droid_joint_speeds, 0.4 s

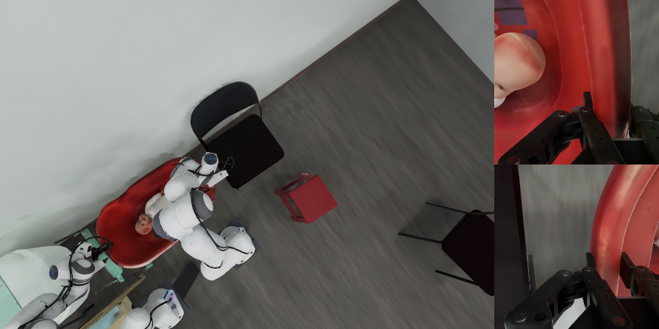R joints -2 34 -15 -136 62 153 -70, 406 -396 514, 2 26 -96, 8 96 26, 30. L joints 31 34 -15 -136 -8 165 28, 456 354 522, -2 -20 -98, 7 98 -20, 30. Camera 159 -523 1944, 9 -8 -99, -65 -76 0

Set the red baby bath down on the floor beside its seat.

[-0.09, 0.28, 0.18, 0.17, 0.20, 0.11, -0.20, 1.00, -0.06, 0.24, 0.13, 0.04, 0.02, 0.24, 0.01, 1.00]
